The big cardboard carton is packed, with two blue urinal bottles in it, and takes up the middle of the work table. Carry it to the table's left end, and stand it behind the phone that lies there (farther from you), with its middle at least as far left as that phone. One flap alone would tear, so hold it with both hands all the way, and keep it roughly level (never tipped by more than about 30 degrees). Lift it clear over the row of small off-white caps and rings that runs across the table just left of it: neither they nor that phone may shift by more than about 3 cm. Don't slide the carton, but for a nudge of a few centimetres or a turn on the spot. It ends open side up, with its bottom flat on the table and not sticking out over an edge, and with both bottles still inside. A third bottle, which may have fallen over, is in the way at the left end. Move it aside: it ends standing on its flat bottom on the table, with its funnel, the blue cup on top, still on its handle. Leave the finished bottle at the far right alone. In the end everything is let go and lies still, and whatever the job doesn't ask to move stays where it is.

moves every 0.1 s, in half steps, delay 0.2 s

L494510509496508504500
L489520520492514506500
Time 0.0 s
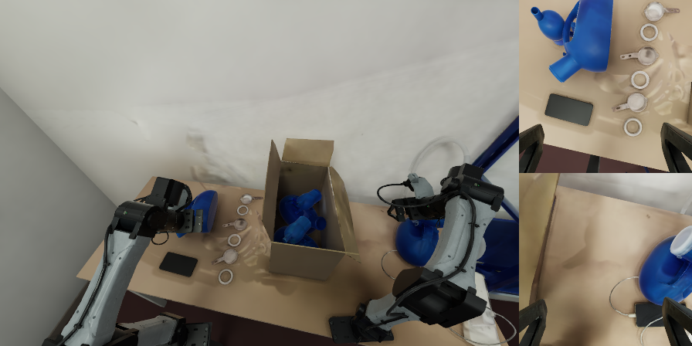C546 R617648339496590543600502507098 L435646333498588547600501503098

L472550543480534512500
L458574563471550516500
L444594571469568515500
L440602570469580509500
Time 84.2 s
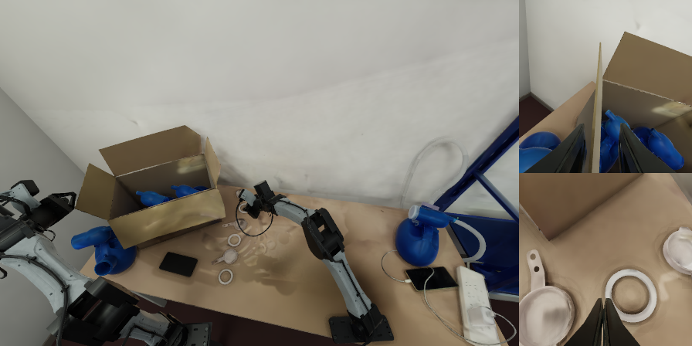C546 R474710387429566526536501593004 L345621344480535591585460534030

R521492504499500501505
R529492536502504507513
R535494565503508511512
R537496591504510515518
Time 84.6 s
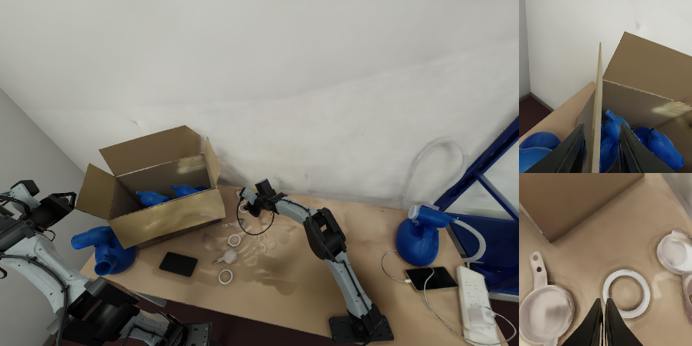C546 R475708387429565527536501593008 L345621344480535591585460534030

R535508604506512517512
R534520597503512517517
R530524590500512517511
R512522559499506513507
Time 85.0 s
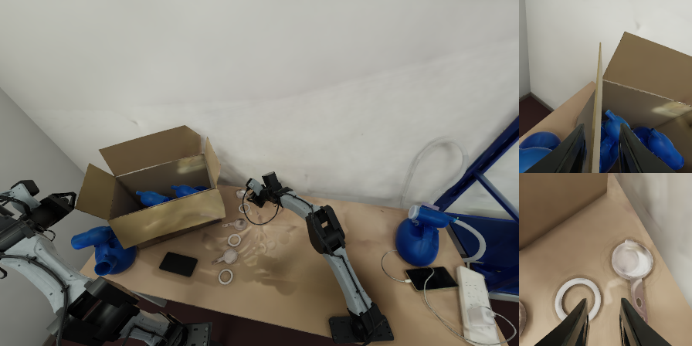C546 R481706403427558535543499590031 L345621344480535591585460534030

R499518533497502509500
R490520507494498506500
R484524499494498503500
R484530496493498502500
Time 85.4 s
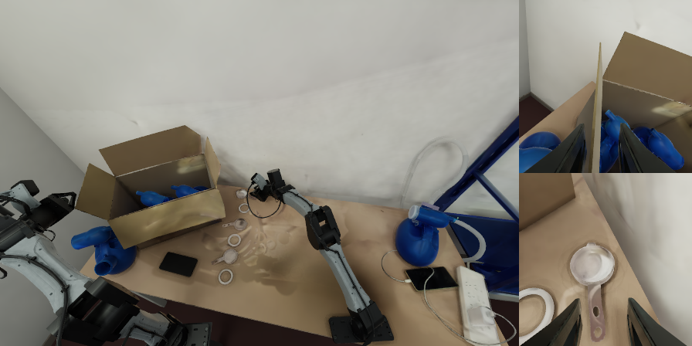C546 R484709414426553541548499588040 L345621344480535591585460534030

R486538495493498502500
R483540492492498500500
R479538490494498500500
R477534492494498500500
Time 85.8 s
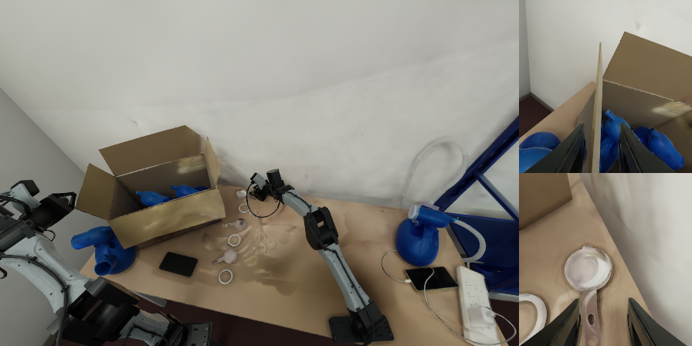C546 R483711416425553541548500588040 L345621344480535591585460534030

R477532492
R482528493
R487528493493498499500
R491526492493500499500
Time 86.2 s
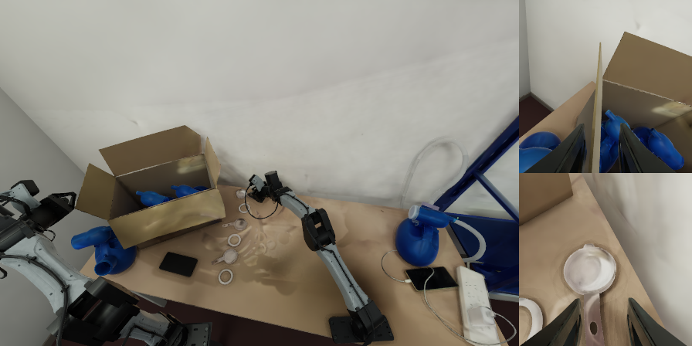C546 R480714416425552540547500588040 L345621344480535591585460534030

R494524489493500499500
R496522487491500497500
R496522487493498496500
R496522487493498496500
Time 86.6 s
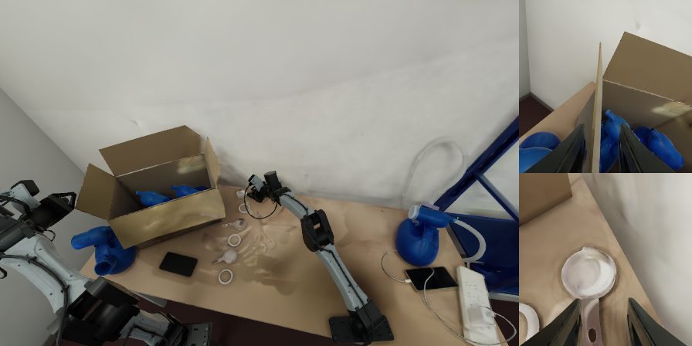C546 R479715417424551541547500588040 L345621344480535591585460534030

R496522487494498497500
R496522487494500497500
R498520490
R501518493
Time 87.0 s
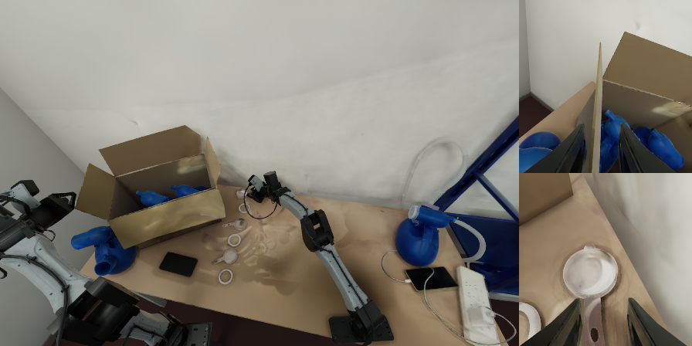C546 R479715416425552540547501588040 L345621344480535591585460534030

R503510497
R504504501
R504502501
R503496503
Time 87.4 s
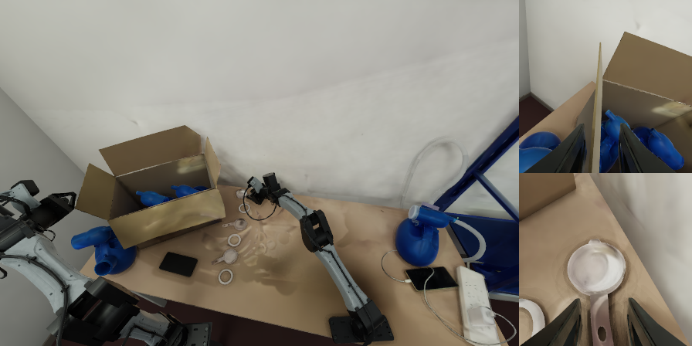C546 R478718415425554539547502588040 L345621344480535591585460534030

R503496503
R501492504
R501492504
R500492503
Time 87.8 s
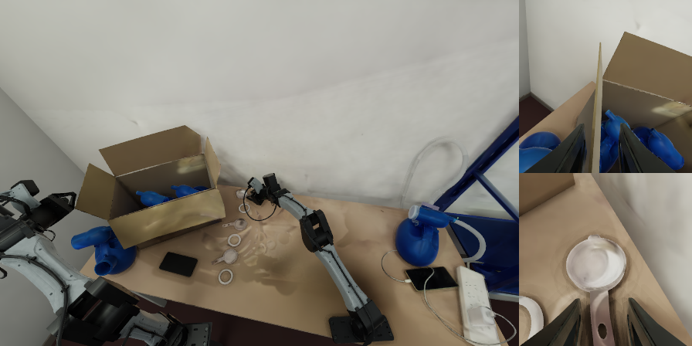C546 R478718415425554538547502588040 L345621344480535591585460534030

R500492503
R500492503
R500492503
R500492503501500501470
R500492503501500501470
R499492501501498501484
R499494501
R499494501
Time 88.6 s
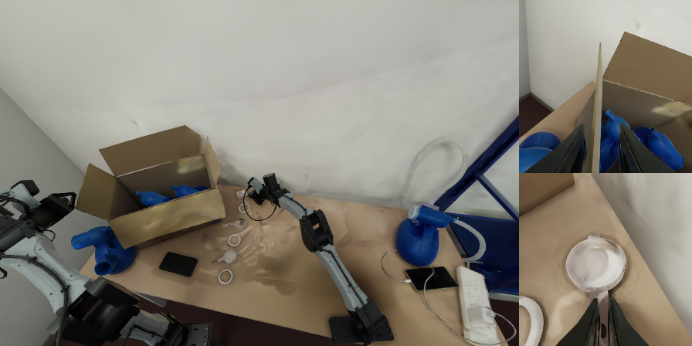C546 R478718415425554538547503588010 L345621344480535591585460534030

R497492500
R497494500
R497496500
R497500497
R499508496
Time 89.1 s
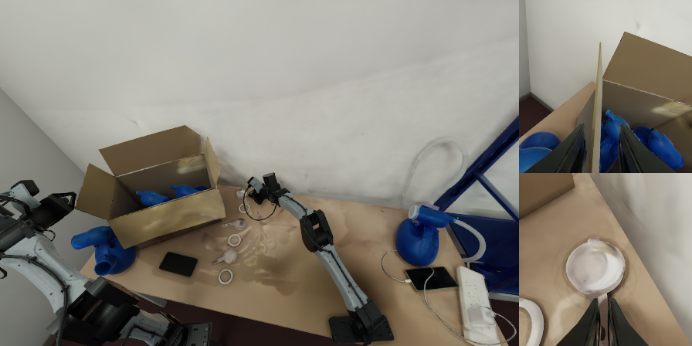C546 R478717415425553539547502588010 L345621344480535591585460534030

R501516493
R503516494
R501516496
R501516496
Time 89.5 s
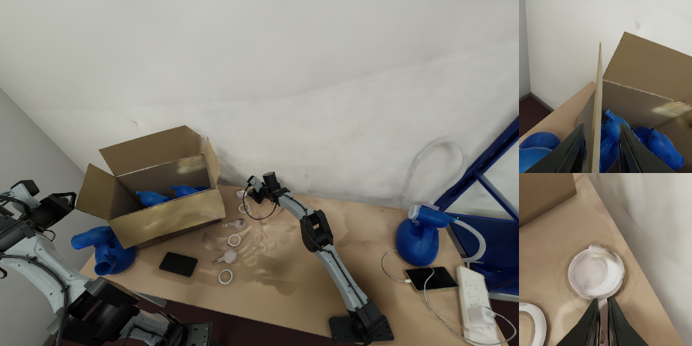C546 R478716415424552539547502588010 L345621344480535591585460534030

R503514497
R503512497
R501510499
R500508497
R501506499
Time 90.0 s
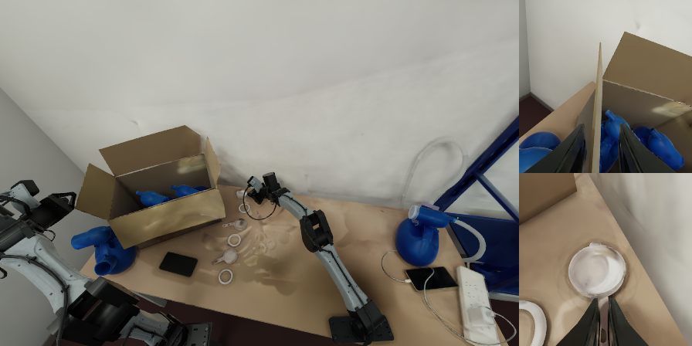C546 R478717415424553538546502589010 L345621344480535591585460534030

R501504499
hold
hold
hold
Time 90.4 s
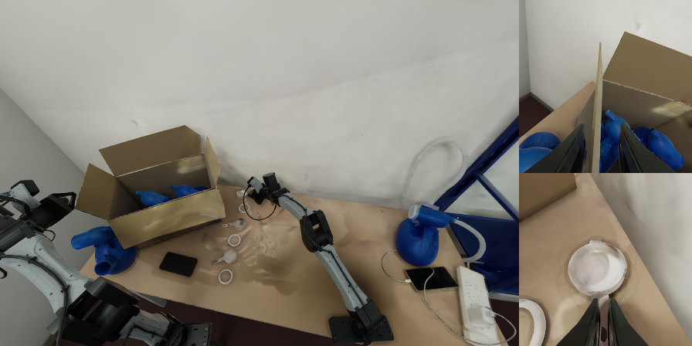C546 R478717415425554538546502589010 L345621344480535591585460534030

hold
hold
R499496501501502501524
R499496501501502501524
R500492503503502500513
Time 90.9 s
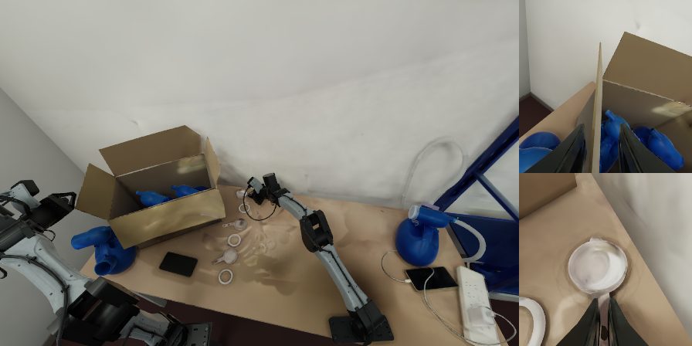C546 R478718414425554538546503589016 L345621344480535591585460534030

R499480507
R499480507
R499482507
R499486507
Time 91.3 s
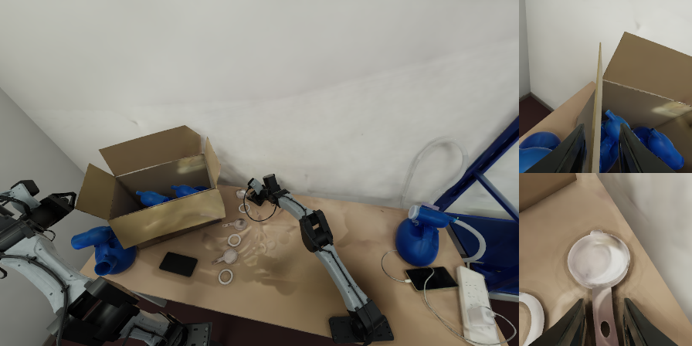C546 R478720414425555537546503589033 L345621344480535591585460534030

R497492506
R497498503
R496502501
R497504500
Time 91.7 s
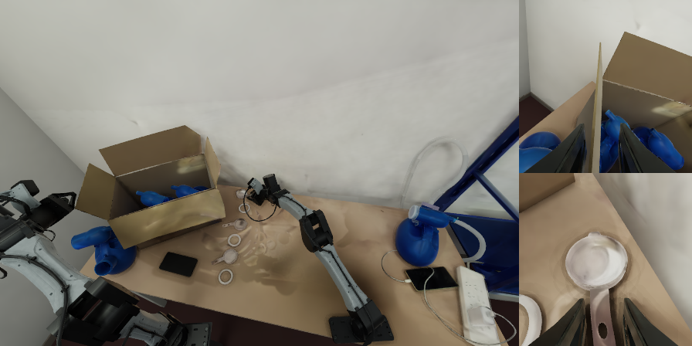C546 R478719415425554538547502588033 L345621344480535591585460534030

R497504500
R497504497
R497504497
R497504497
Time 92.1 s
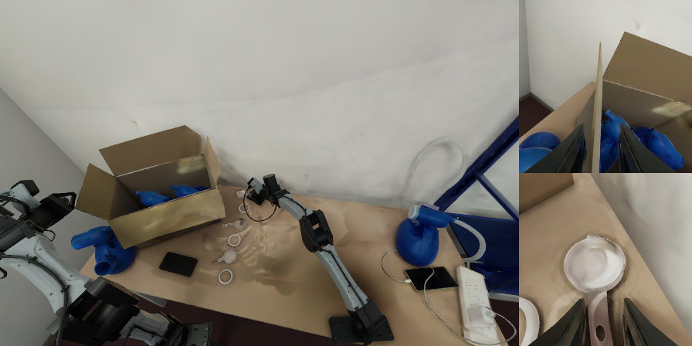C546 R478719415425553539547501588033 L345621344480535591585460534030

R497504497
R497504497
R497504497
R497504497
R497504497
R497504497
R499504499
R501504499
R501504499
R501504499
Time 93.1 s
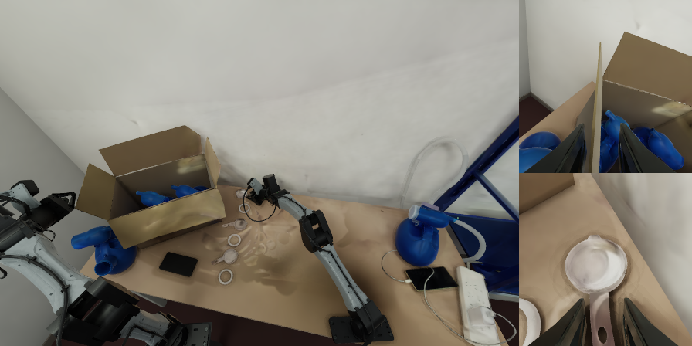C546 R478719415425554539547501588033 L345621344480535591585460534030

hold
hold
hold
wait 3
R500498500499500501477
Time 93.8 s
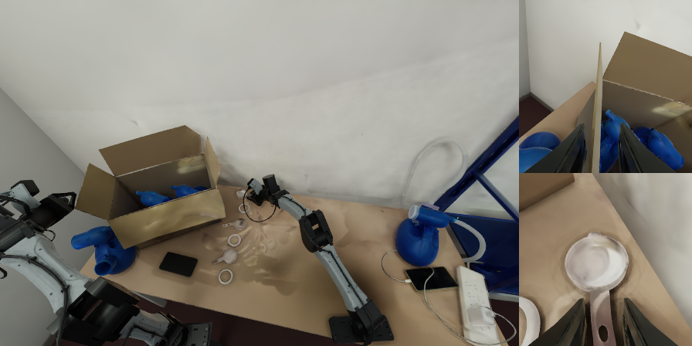C546 R478720415425554539547502588033 L345621344480535591585460534030

R501498501500500500477
R500498500500500500487
hold
hold
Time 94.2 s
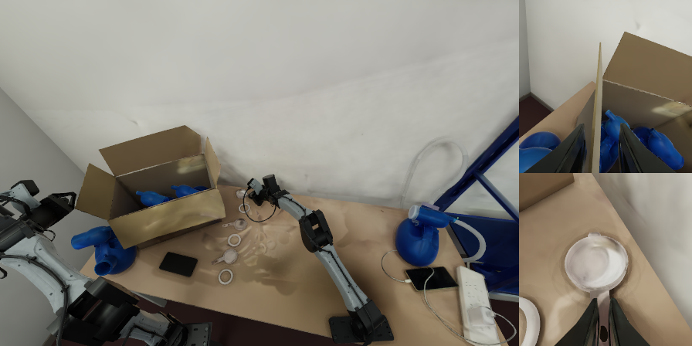C546 R478720415425554539547502588011 L345621344480535591585460534030

hold
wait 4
R500498500500498500526
R500498500500498500526
R501498501500500500514
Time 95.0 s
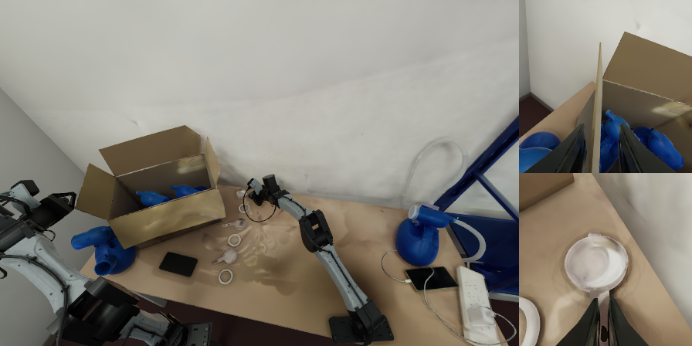C546 R478720415425554539547502588016 L345621344480535591585460534030

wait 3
R500492500
R501486499501502501500
R501472499501506504511
R503458494503510506511
